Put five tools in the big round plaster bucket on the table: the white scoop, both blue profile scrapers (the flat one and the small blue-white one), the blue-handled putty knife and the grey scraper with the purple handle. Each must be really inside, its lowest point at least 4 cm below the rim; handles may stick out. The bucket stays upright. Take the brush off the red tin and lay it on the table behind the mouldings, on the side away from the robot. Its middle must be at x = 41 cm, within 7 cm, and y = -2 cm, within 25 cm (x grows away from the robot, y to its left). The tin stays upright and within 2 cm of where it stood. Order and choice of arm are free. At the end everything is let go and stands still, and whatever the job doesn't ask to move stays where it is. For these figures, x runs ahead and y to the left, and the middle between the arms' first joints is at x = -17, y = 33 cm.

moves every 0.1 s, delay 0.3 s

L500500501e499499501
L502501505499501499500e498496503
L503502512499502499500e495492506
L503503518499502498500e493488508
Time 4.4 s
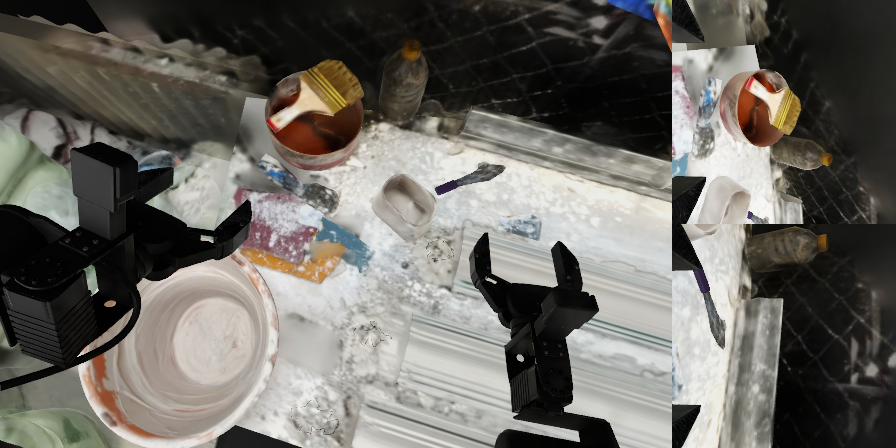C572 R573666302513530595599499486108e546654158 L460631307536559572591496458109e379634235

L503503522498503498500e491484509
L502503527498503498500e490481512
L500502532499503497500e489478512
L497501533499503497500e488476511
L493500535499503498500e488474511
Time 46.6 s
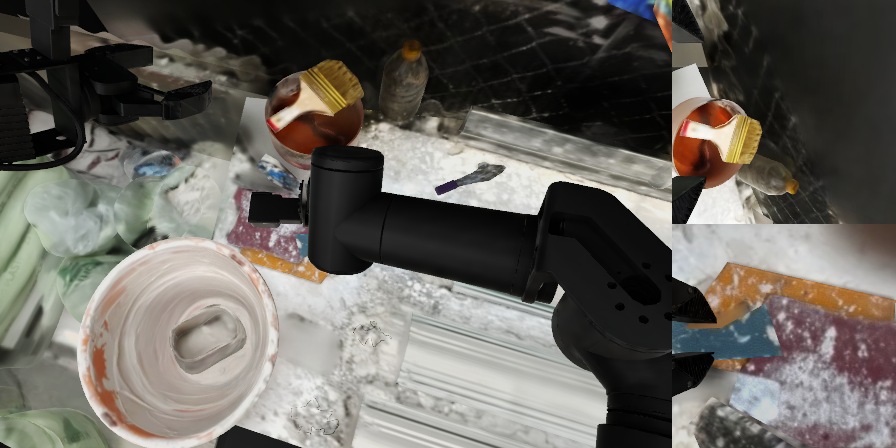C572 R497692303498600501507500600028e554592259 L449628349553557564581490442109e365601247

hold
hold
hold
hold
hold
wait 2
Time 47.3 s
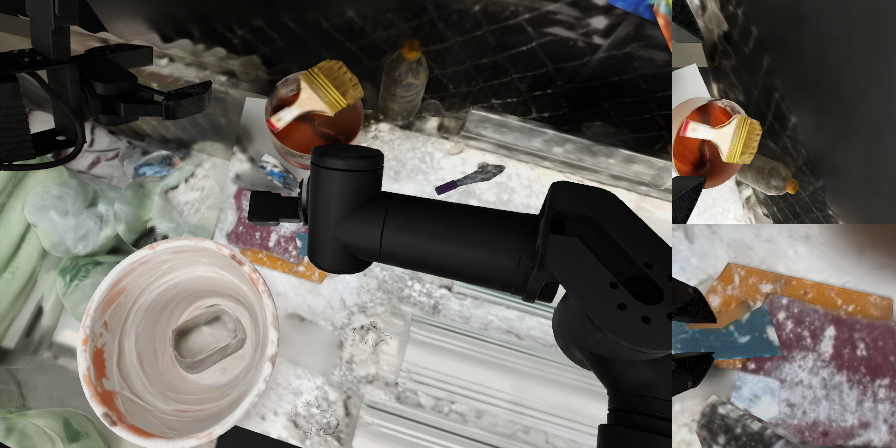C572 R497692303498600501507499600028e554591259 L449628349553557564581490442109e365601247

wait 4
R500486500
R500472500
R499477502
R500491502
hold
hold
hold
R500483500
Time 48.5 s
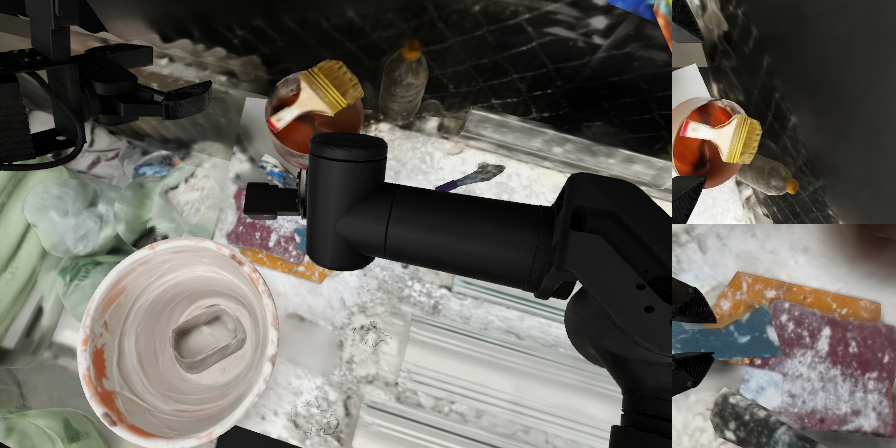C572 R497685303498600501507499600028e555586259 L449628349553557564581490442109e365601247

R500465500
R499454503
R499455503
R499455503
R499455503
R500455503
R500455502
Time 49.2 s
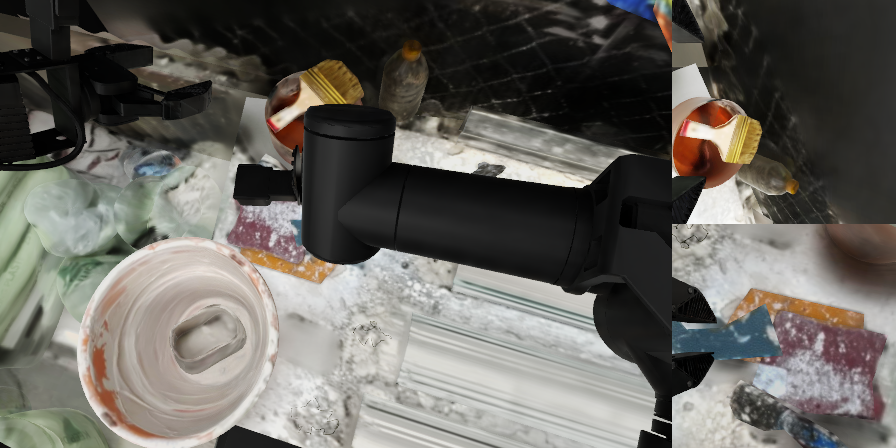C572 R497668302498600500507500600028e557577258 L449628349553557564581490442109e365601247

R500472502e497476495
R500489503e497487497
R501499502
hold
hold
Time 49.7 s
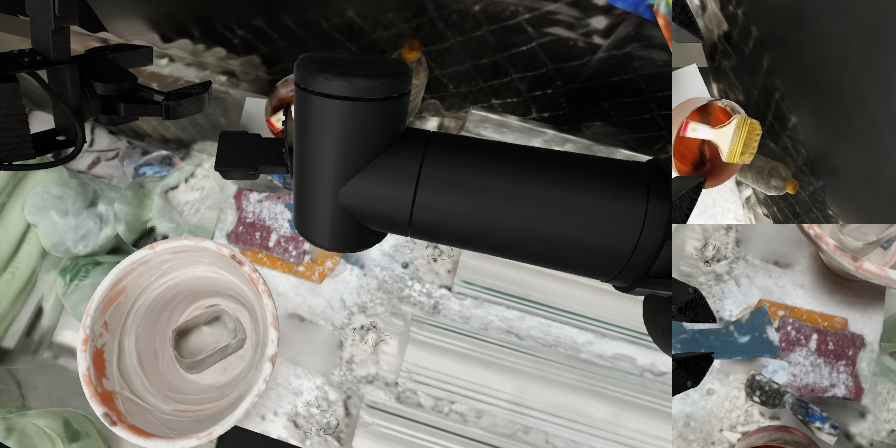C572 R497650303498600500507500600028e557564256 L449628349553557564581490442109e365601247

hold
R491498497500496502500e499499500
R470492488501487507500e504501499
R445483473502476514500e509503499
R428472455503468519500e514506498
R426461441504463521500e517507497
R434453432506461521500e518507496
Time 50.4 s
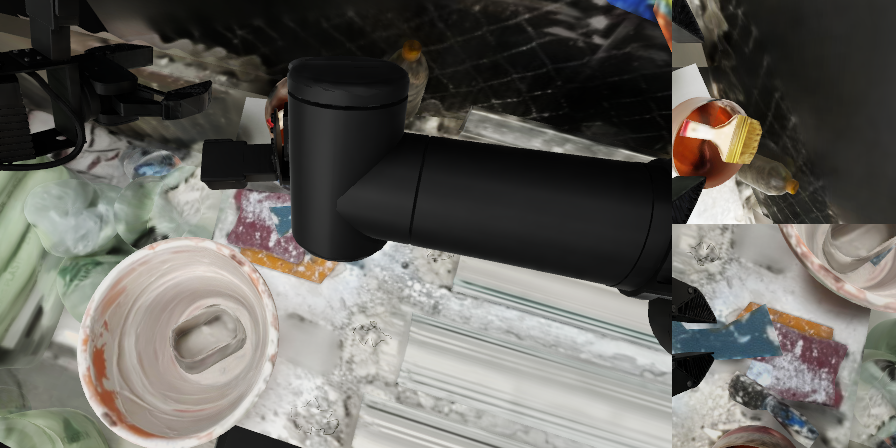C572 R489648300491600501494498600028e558564255 L449628349553557564581490442109e365601247

R450453431507464519500e517507496
R467461440507472514500e514506497
R483476461505483509500e509504498
R494490483502493504500e504502499
R500498498
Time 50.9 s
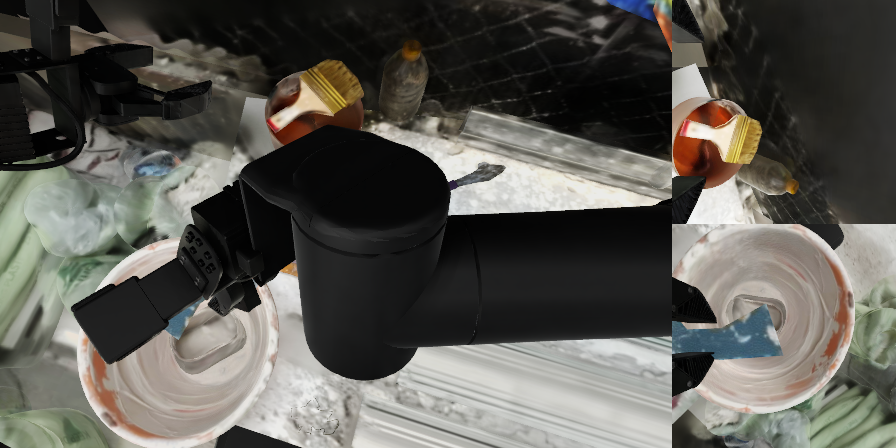C572 R457628270459591494440478577028e565566254 L449628349553557564581490442109e365601247

hold
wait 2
R497514500
R494529499
R495531496
R495531495
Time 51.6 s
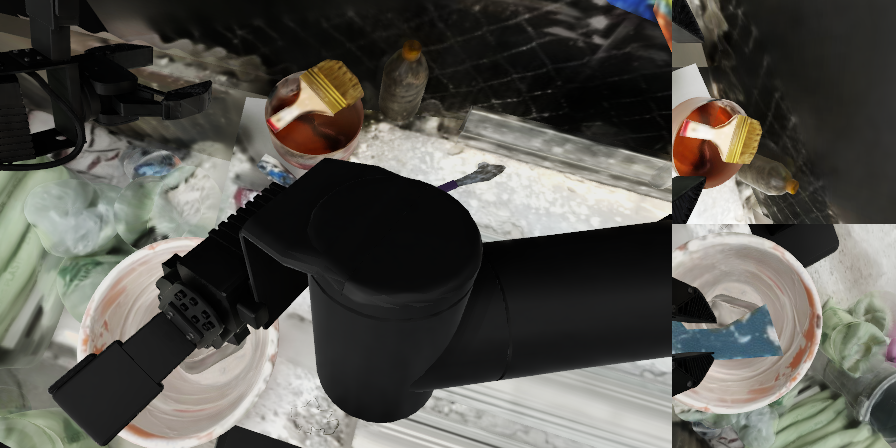C572 R454624264455589493434472570028e567568254 L449628349553557564581490442109e365601247

R493534497
R494531495
R494531496
R493533498
R495530496
